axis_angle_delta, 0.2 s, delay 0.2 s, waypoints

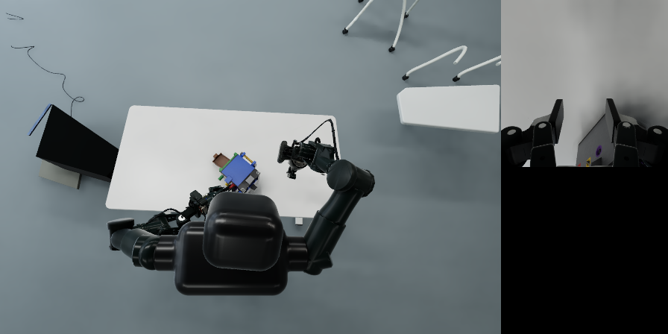R 378 -232 171, 9 10 -99, -98 19 -7, 45. L 286 41 120, 64 -70 -33, -61 -72 33, 19. Camera 10 -45 1283, 31 0 -95, 2 -100 1

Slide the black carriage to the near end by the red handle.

right position: 0.0 0.0 0.0; rotation: -0.38 0.48 0.79 0.6; gripper: 4.7
left position: -0.8 -0.9 0.3; rotation: -0.79 0.08 0.60 0.7; gripper: 1.7
